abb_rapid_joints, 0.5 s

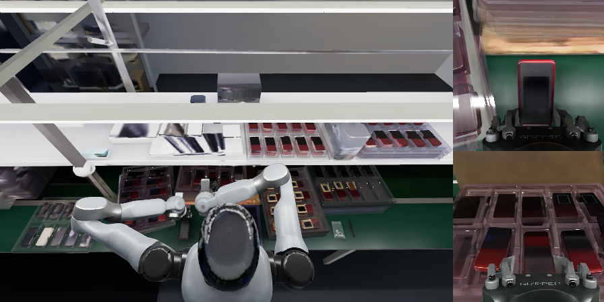R joints -156 -92 99 101 129 21 84, 504 123 214, 77 2 -64, 3 -100 0, 60. L joints 151 21 -75 -123 -135 15 -51, 340 267 52, 20 0 -98, 3 -100 0, 53. Camera -127 0 1282, 63 2 -77, 4 -100 0
T_ROB_R: MoveAbsJ [-156.4,-91.5,99.3,100.9,129.1,21.1,84.3], vmax, fine, tool0;
T_ROB_R: g_MoveTo 60.3;
T_ROB_L: MoveAbsJ [151.3,21.5,-75.4,-122.6,-135.2,15.0,-51.1], vmax, fine, tool0;
T_ROB_L: g_MoveTo 53.2;

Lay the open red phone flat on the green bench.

T_ROB_R: MoveAbsJ [-156.8,-91.4,98.8,100.0,128.9,20.9,83.7], vmax, fine, tool0;
T_ROB_R: g_MoveTo 59.1;
T_ROB_L: MoveAbsJ [153.1,23.4,-74.2,-120.7,-133.9,13.0,-49.2], vmax, fine, tool0;
T_ROB_L: g_MoveTo 36.3;
